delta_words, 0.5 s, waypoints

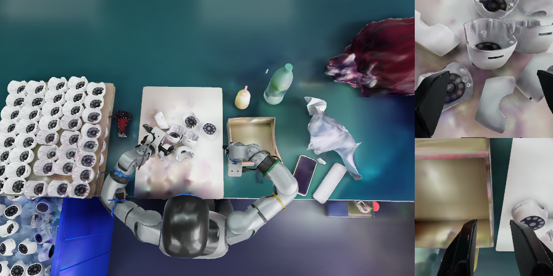R 93 953 242, 0 96 28, -100 0 2, 30. L -181 976 287, 38 74 55, 82 0 -57, 82. Camera 1087, -1 96 29, 100 1 0

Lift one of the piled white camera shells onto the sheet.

R right 0 open 1 L right 28 down 36 away 35 tipaway 0
